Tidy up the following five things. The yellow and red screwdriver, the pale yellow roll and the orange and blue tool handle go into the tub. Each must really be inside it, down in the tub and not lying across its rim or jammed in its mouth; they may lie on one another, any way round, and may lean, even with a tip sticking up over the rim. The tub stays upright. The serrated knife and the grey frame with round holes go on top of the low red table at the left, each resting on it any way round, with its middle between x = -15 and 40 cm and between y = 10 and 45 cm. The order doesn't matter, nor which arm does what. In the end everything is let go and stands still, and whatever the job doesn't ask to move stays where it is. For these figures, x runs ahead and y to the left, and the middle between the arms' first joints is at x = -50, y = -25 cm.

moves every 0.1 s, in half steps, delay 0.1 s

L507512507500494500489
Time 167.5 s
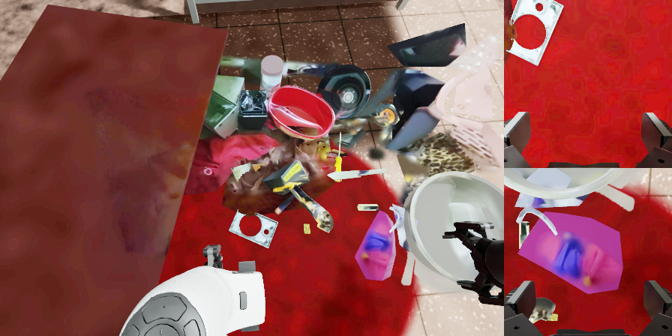C571 R613638243501600502509502400085e620557123 L487638231499600502506502400085e496557112

L513524512500486500489
L527550527500474500492
L533564535500468500500
L545582545499458499500
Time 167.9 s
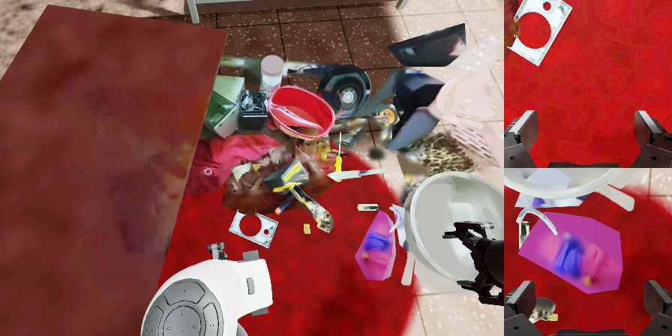C571 R613638243501600502509502400085e620557123 L491647236499600501523502403074e497554120

L551592551499450499500
L554600556500448500500
L556600557500446500500
L556598557500446500500
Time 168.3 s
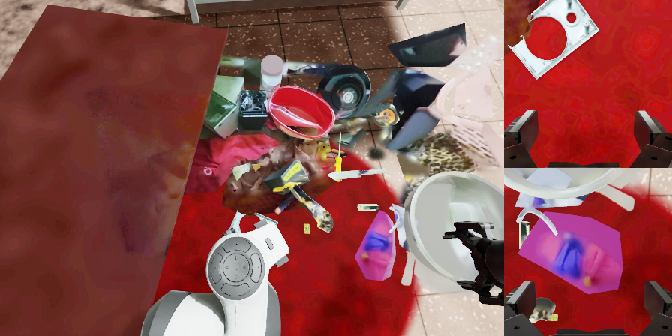C571 R613638243501600502509502400085e620557123 L502667246500600501559501419074e499549140

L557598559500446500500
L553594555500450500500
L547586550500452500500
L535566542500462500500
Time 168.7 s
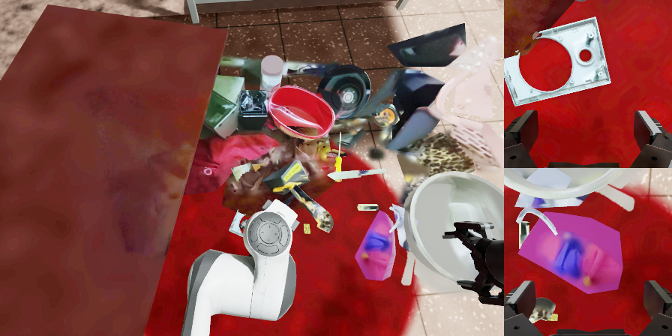C571 R613638243501600502509502400085e620557123 L512684255500600500582500443074e498550163

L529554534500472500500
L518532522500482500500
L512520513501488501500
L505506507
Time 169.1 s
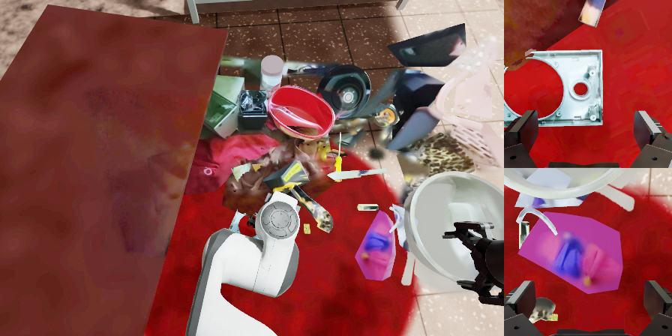C571 R613638243501600502509502400085e620557123 L518694261501600500592499460074e495553177

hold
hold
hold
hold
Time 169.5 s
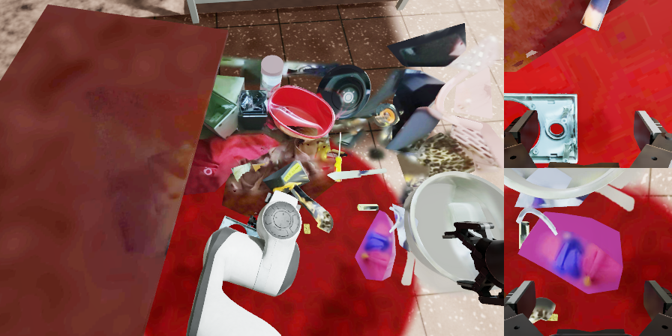C571 R613638243501600502509502400085e620557123 L518695261500600501592500462074e495554178

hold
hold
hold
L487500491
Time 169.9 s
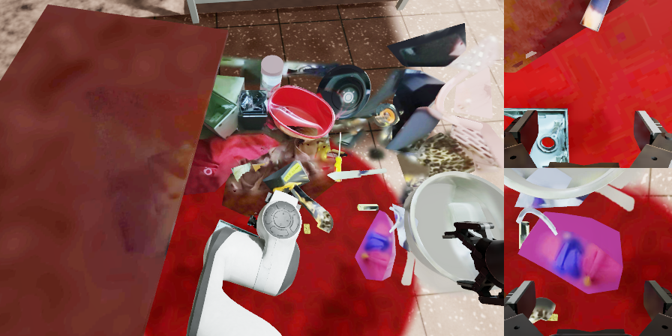C571 R613638243501600502509502400085e620557123 L518695261500600501592500462074e495554178

L472500483
L447498466
L435498456
L436498454
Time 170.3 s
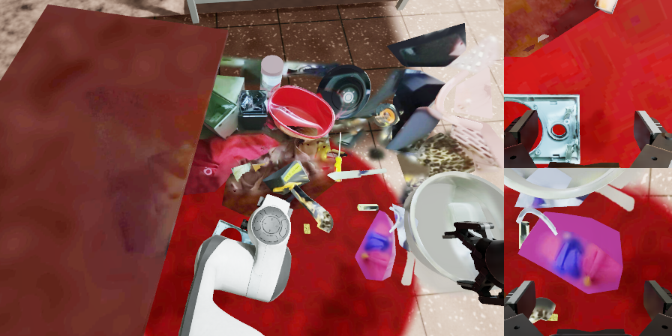C571 R613638243501600502509502400085e620557123 L511695257500600500592500462074e495552175

L447498461500498500500
L467498477
L479498484
L493500493
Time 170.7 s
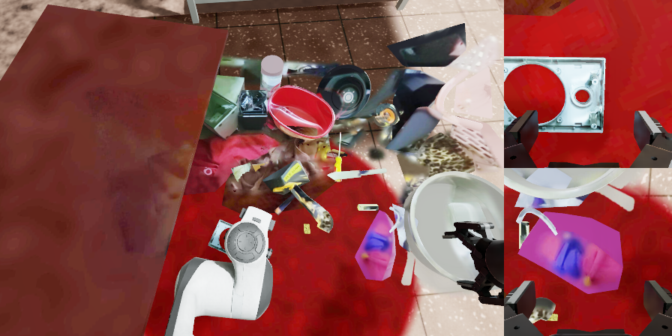C571 R613638243501600502509502400085e620557123 L501695251500600500593500463074e495551169

L496498496
hold
hold
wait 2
L500518497
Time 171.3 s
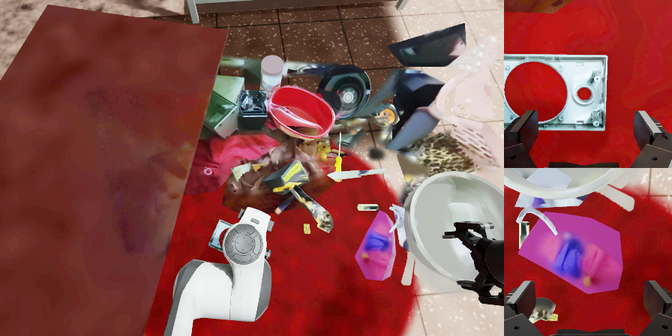C571 R613638243501600502509502400085e620557123 L500695250500600500593500463074e494551169

L500538497
L500570500
L499584501
L497572503500502500500
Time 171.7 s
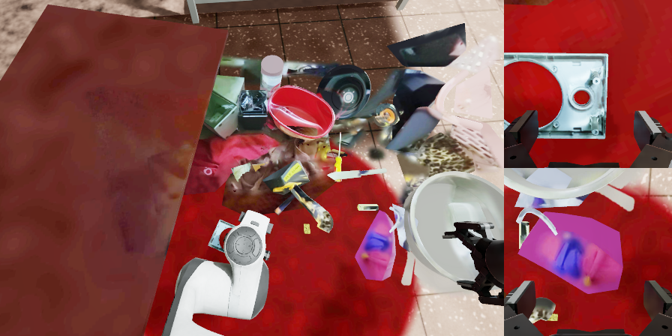C571 R613638243501600502509502400085e620557123 L500704249500600500593500462074e492553176

L500552506
L500528506
L503524503
L501514501500500500460
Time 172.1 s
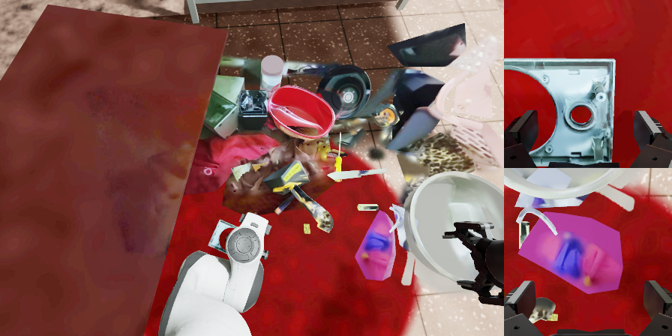C571 R613638243501600502509502400085e620557123 L500714249500600500592500462074e489558187

L500504503500500500460
L500496503501500501460
L500496500500500500460
L500498500500500500460
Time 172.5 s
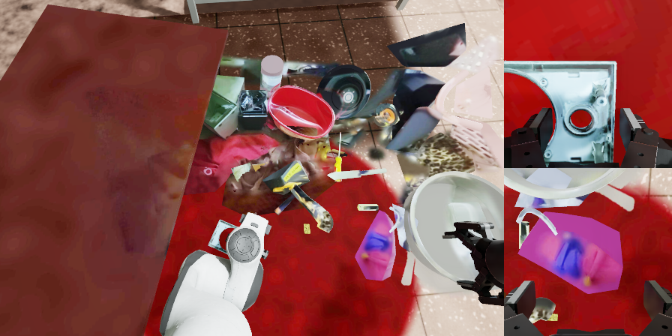C571 R613638243501600502509502400085e620557123 L500715250500600500592500461049e489559189

L500500500500500500460
L500502500500500500460
L500502500500500500460
L500478500
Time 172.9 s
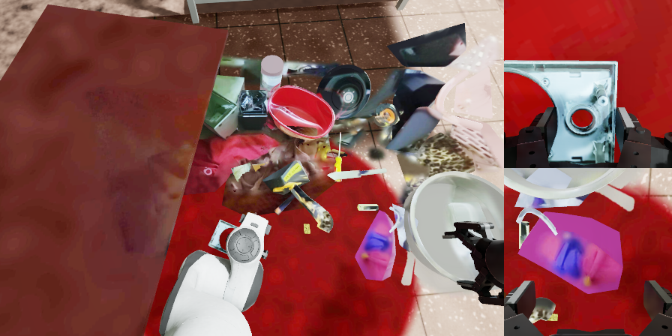C571 R613638243501600502509502400085e620557123 L500715250500600500592500462045e490558187

L500456500
L500410497
L501386496
L501370496
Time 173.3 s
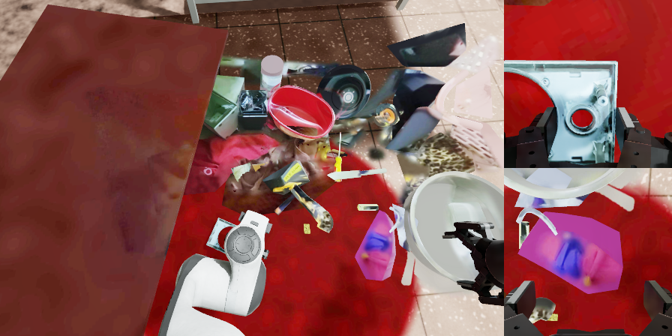C571 R613638243501600502509502400085e620557123 L500703250500600500592500462045e492554177

L503368497
L500370497
L501368499
L501368499
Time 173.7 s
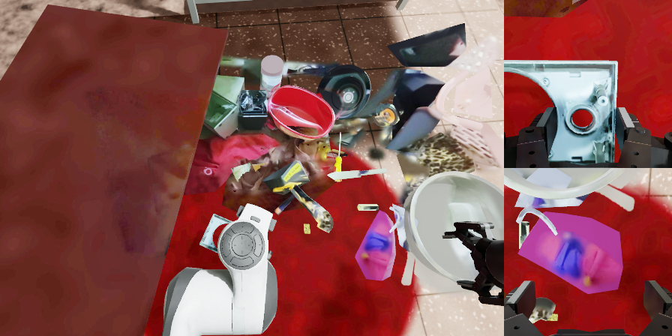C571 R613638243501600502509502400085e620557123 L500675250499600501592501462045e500549151

L501368499
L496370499
L489370498
L462382498
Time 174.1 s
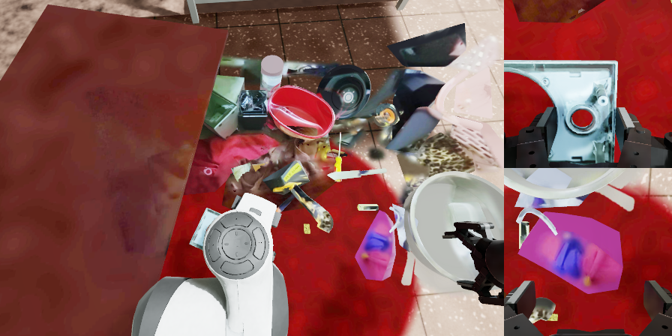C571 R613638243501600502509502400085e620557123 L499648250500600501592501462045e503550135

L438394498
L403430497
L387456498
L374492498
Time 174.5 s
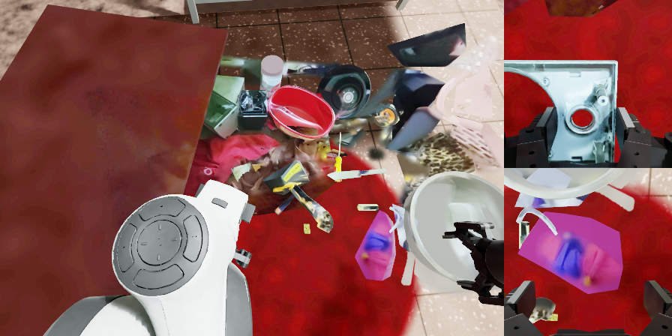C571 R613638243501600502509502400085e620557123 L484629249500600500592500462045e502551131

L372512499
L373524502
L374524503
L373520502
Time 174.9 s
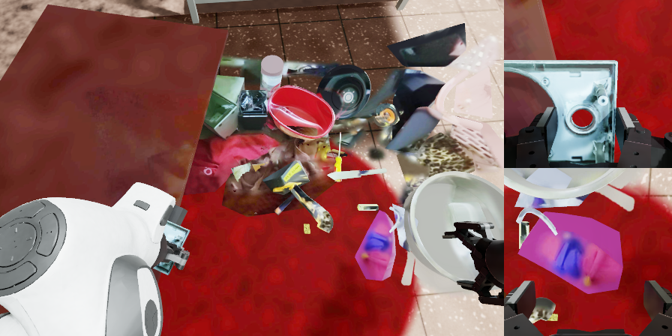C571 R613638243501600502509502400085e620557123 L457631249500600500592500462045e499549137

L373518502
L370516502
L370514502
L380510503
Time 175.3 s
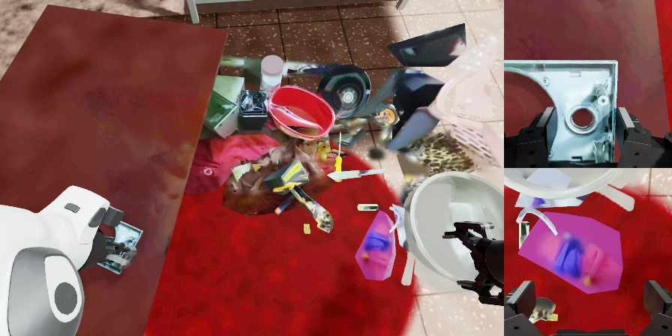C571 R613638243501600502509502400085e620557123 L430635248500600500592500462045e492548147

L391508502
L429516504
L462526504
L493530505
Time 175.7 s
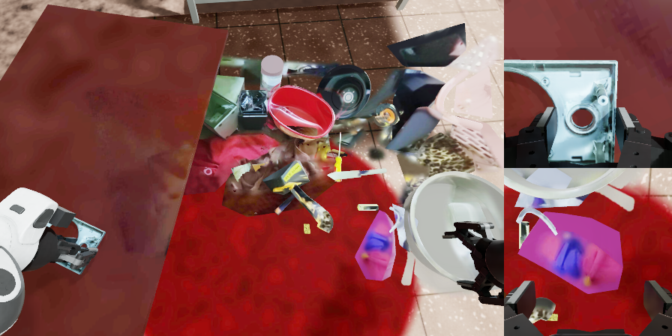C571 R613638243501600502509502400085e620557123 L411639248500600499592500462045e485549156

L497524503
L500514500501500499529
L499506501501500499529
L499500501500500500529
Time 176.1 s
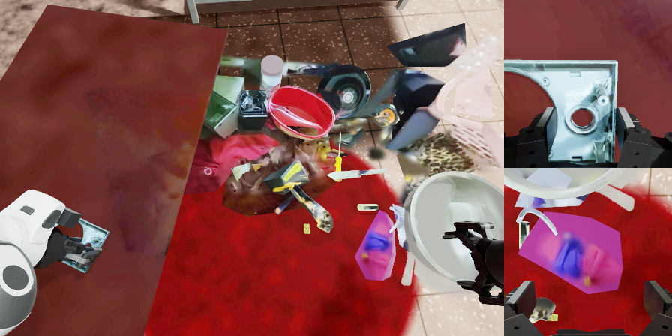C571 R613638243501600502509502400085e620557123 L410643248500600500592500462049e484549158

L500500503500500500522
L501500501500500500513
L501500501500500500505
hold
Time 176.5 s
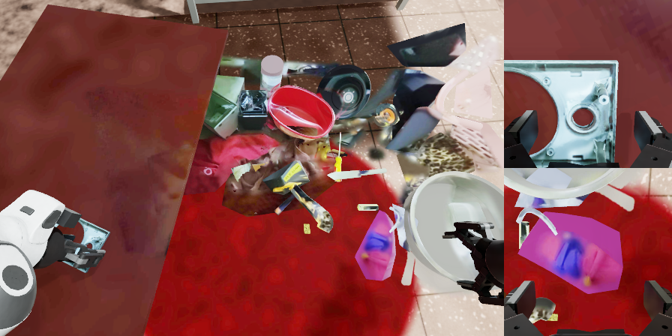C571 R613638243501600502509502400085e620557123 L410643248500600500592500462074e483549158

hold
hold
R498518511500500497465 L499482501
R496536526500502497465 L499462501
R492570549498504493468 L496444489
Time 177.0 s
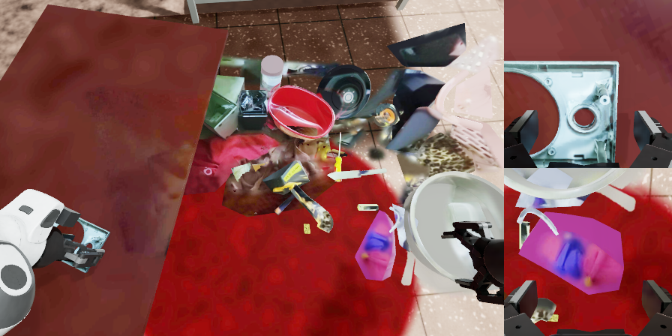C571 R612640244501600502509502400078e620556126 L410641249500600500592500462074e484549158

R491588564499504492477 L497442476
R490600574499504489485 L490428457
R491602577499506489494 L484414446
R489602579499506489500 L484416449
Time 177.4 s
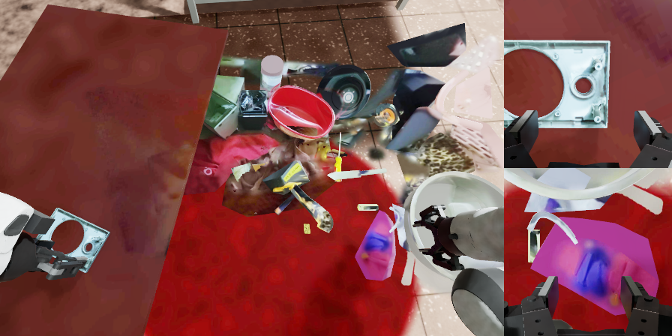C571 R610659257507600501506501400050e617550147 L409628243500600500592500462074e486548153

R488604580499504489500 L487436457
R489602579501504487500 L494470476
R492600578501506487500 L496484486
R492588570501504490500 L498494493
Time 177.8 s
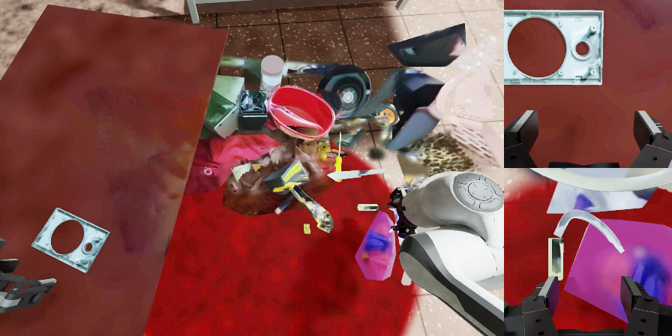C571 R608681272515599500502500400050e615550176 L406616236500600500592500462074e488548148

R492576560499504492500
R497546540500504494500
R497526524
R501506508
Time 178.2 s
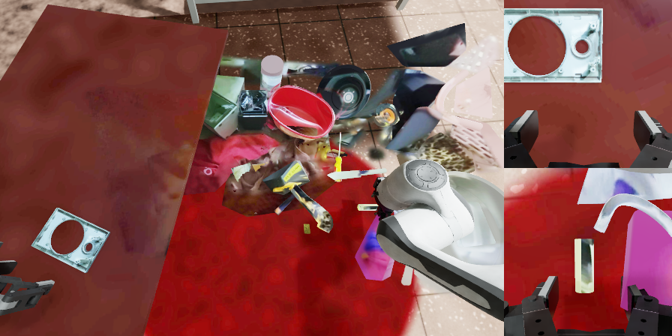C571 R606695282520598499500499400050e614557196 L406615236500600500592500462074e488548148

hold
hold
hold
R501520501
R501540501501498499500
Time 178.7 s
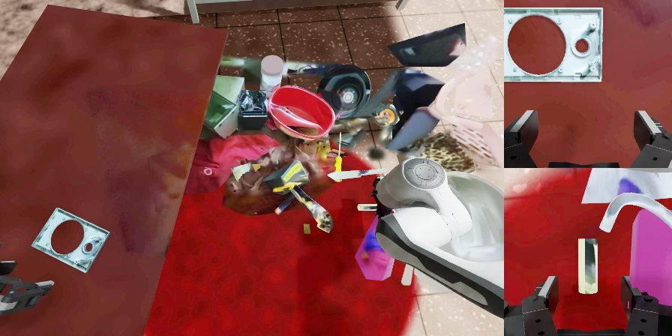C571 R606695283520598499499499400050e614558198 L406615236500600500592500462074e488548148

R506568502
R510578504
R513566503
R510548506
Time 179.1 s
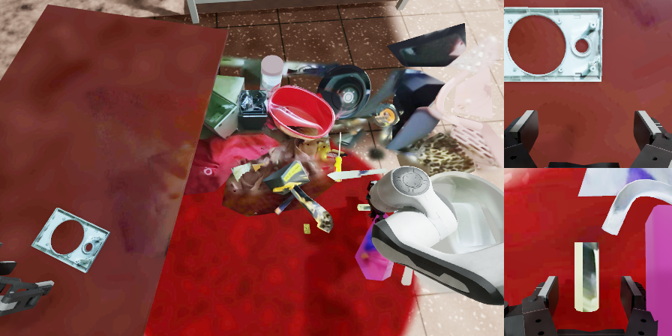C571 R608708283520598500500499400050e614562205 L406615236500600500592500462074e488548148

R506528505
R504520504
R501510501500500500460
R501502501500500500460
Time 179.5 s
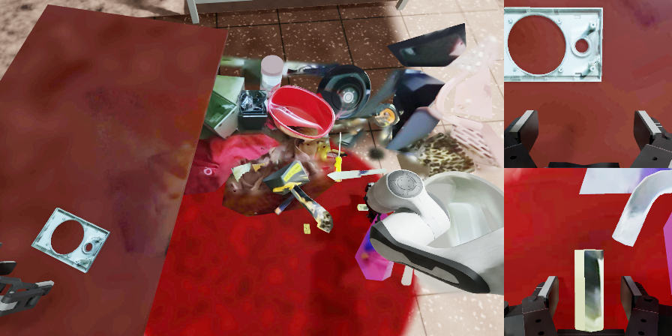C571 R609714283520598500500500400049e614566210 L406615236500600500592500462074e488548148

R499496501500500500460
R500496500500500500461
R500498500500500500470
R500498500500500500479
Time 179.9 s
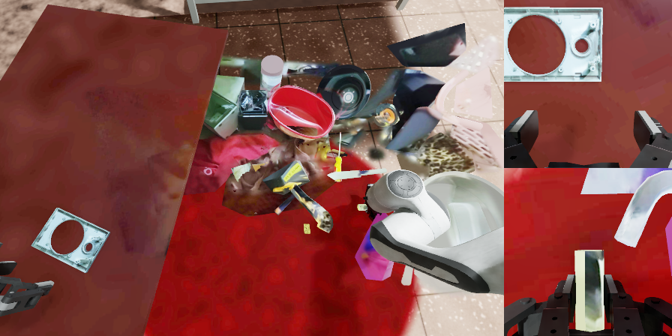C571 R609714283520598500500500400020e614566210 L406615235500600500592500462074e488548148

R500500500500500500481
R500500500500500500481
R496482499500500500481
R493464499
R484454510500494503490
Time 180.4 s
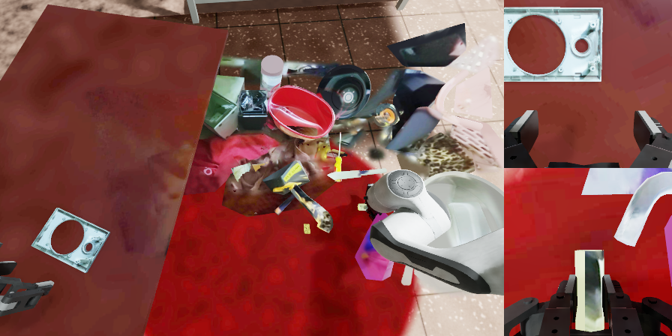C571 R608711284521598500500500400019e614565209 L406615235500600500592500462074e488548148

R479462521500486506490
R465466546502476510490
R454458564505470512490
R439448585507466514490
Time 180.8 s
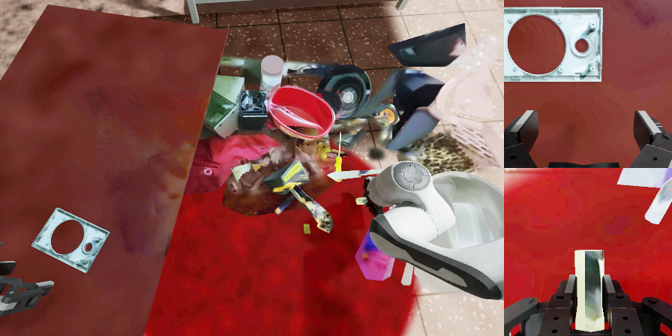C571 R603704290516599505514502401019e614562206 L406615235500600500592500462074e488548148

R436448590507462514490
R432448598507462514490
R434450599509462514490
R434450596511462512490
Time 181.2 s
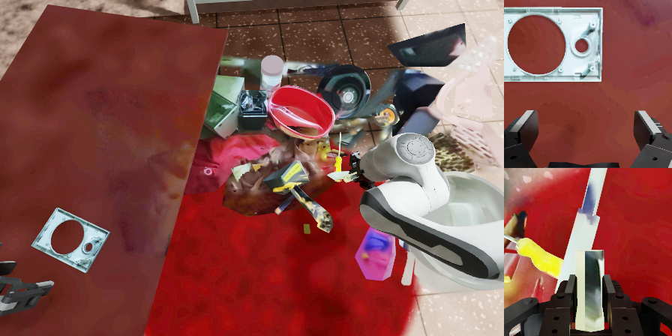C571 R589692309504599514541511409019e615564208 L406615235500600500592500462074e488548148

R434450596511460512490
R432450598512460511490
R433450601513462509490
R430462601516462509490
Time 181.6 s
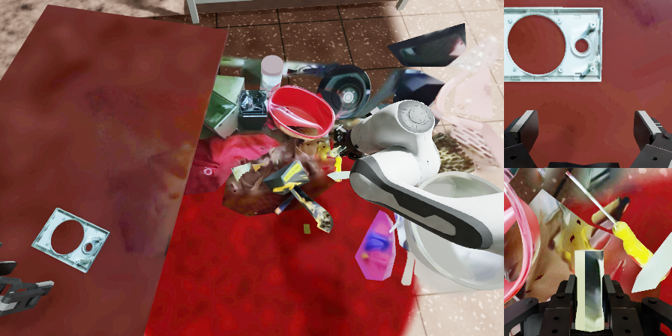C571 R575681329492597523564523427019e616570215 L406615235500600500592500462074e488548148

R427470604517460507490
R427484609520460507490
R426492611522462506490
R427506606520464504490
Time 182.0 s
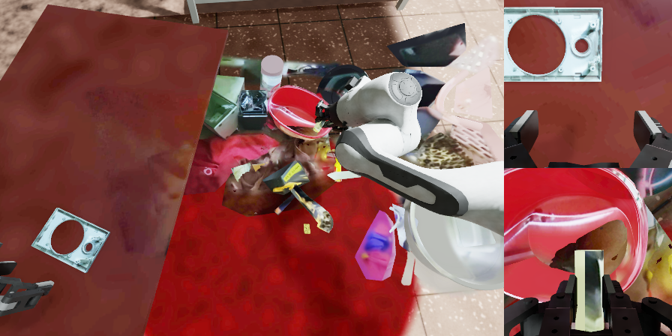C571 R559675350479592532581535453019e615583226 L406615235500600500592500462074e488548148

R430512603521466503490
R444516587517474502490
R455514569514480502490
R473508543510486501490
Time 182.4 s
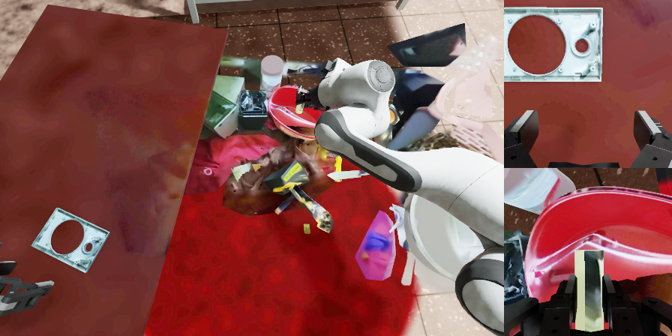C571 R546678368469587539588541477019e609604236 L406615235500600500592500462074e488548148

R485502529507492501490
R497500513
R500498506
hold
